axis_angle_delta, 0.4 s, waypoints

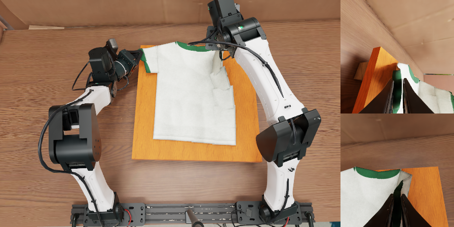R 523 -111 225, 58 -4 -82, -11 -99 -2, 12. L 544 167 123, 74 -56 -37, 9 -46 88, 11. Camera 45 32 888, 33 3 -94, -2 -100 -4

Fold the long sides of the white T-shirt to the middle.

right position: -0.2 4.5 -1.2; rotation: -0.91 -0.39 -0.13 10.8; gripper: 0.0
left position: -1.5 -0.3 1.8; rotation: -0.83 -0.45 -0.32 2.7; gripper: 0.0
